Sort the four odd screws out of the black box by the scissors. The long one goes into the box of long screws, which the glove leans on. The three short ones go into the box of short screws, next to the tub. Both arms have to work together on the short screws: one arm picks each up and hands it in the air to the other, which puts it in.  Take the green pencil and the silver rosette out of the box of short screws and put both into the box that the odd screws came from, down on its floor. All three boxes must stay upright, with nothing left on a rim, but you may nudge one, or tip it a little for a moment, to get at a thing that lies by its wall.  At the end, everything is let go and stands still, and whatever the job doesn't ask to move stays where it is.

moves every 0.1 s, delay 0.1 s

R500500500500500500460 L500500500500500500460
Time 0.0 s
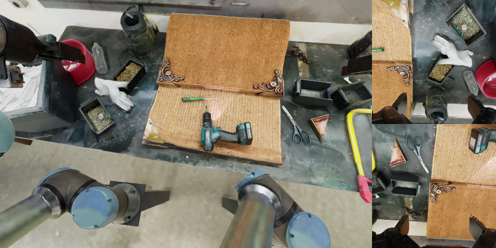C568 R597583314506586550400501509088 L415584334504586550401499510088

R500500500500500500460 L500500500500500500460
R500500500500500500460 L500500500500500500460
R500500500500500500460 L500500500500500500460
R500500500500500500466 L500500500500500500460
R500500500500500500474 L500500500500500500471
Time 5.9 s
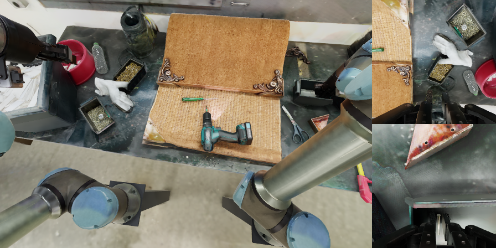C568 R655688357505600499403506526013 L415584334504586550401499510016

R500503499
R500502500
hold
R500501500
R500501500
R500502500
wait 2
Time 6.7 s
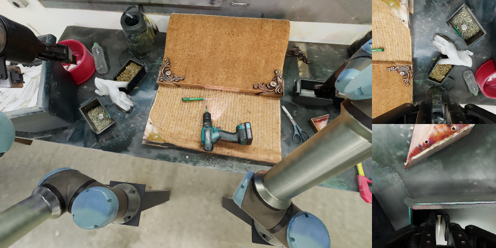C568 R655689357505600499403506526013 L415584334504586550401499510016

R499501500
R499502500
hold
R500501500
R500501500
hold
R500501500
R500501500
R500501500
R500502500
R500500500
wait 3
R500500500500500500487
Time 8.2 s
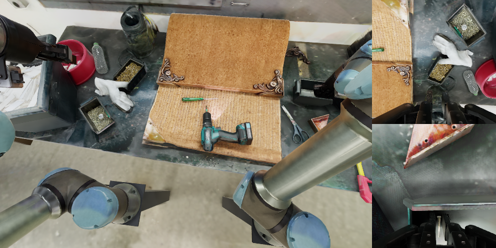C568 R656689357505600499403506526013 L415584334504586550401499510016

R500501500500500500487
R500501500500500500488
R500501500500500500495
R500501499500500500495
R500501499500500500495
R500501499
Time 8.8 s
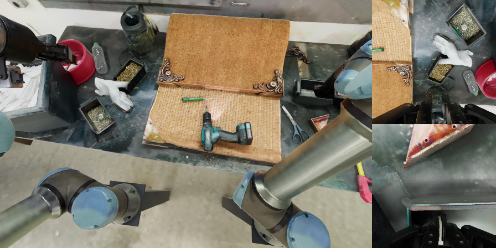C568 R656690357506600499403506526005 L415584334504586550401499510016

R499500499
hold
R499497499
R500493499
R500477500
R501462501
R501447502
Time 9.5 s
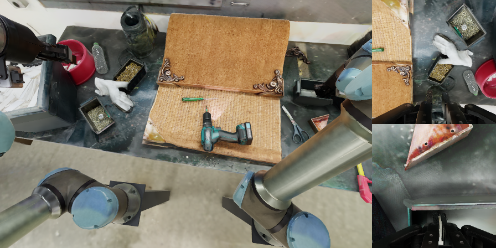C568 R655683356505600498403505526005 L415584334504586550401499510016

R501443501
R501439501
R501439501
R501447501
R501456501
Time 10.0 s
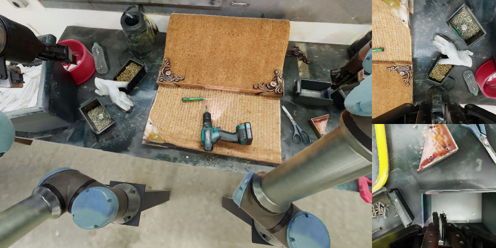C568 R655658357505600498403505526005 L415584334504586550401499510016

R500475501
R501488501
R500498501
R501498501
R500498501
R500498501
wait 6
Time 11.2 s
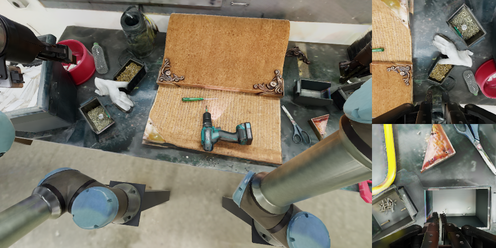C568 R656652357505600499403506526005 L415584334504586550401499510016

R497499504
R488499518501496500495
R473498539501492499495
R455499560502488499495
R436498576503485499495
R415499587504482499495
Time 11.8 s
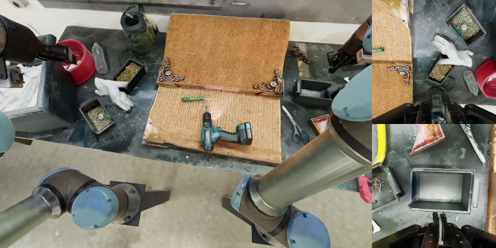C568 R642650376507600503401507513005 L415584334504586550401499510016

R392500595505479499495
R368501595506477499495
R409502560504484500495
R395503554504483500495
R368504554504480500495
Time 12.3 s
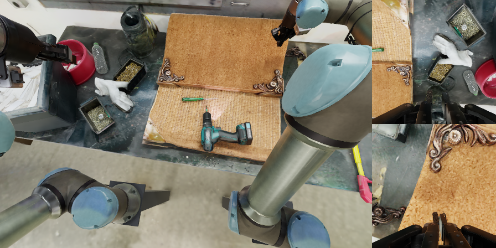C568 R597649410506599512401508485005 L415584334504586550401499510016

R380504546503483500495
R373506534503483501495
R349507525504481502495
R364506521504482502495
R364508505504483502495
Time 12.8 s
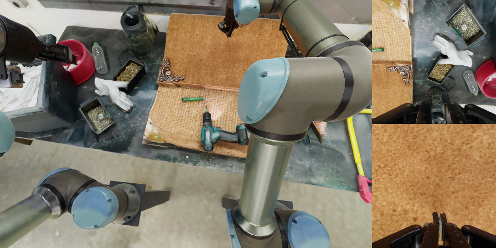C568 R528650429499598521411509455005 L415584334504586550401499510016

R349509492504481502495
R365507493504484501495
R374509480502485501495
R368510468502484502495
R383509470502485502495
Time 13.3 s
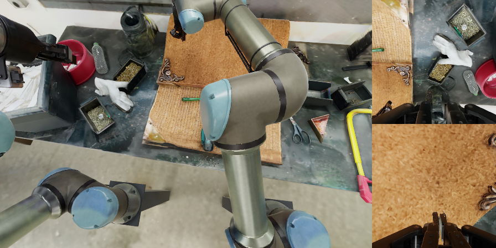C568 R468652423491596526425510435005 L415584334504586550401499510016

R400509464502487502495
R403509459502488502495
R381509447503485503495
R415509456501489502495
R449508472501493501495
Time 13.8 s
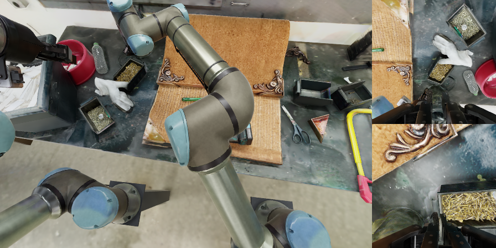C568 R422655404482595527439511421005 L415584334504586550401499510016

R478506487
R495505497
R501505499
R501504500
R501504500
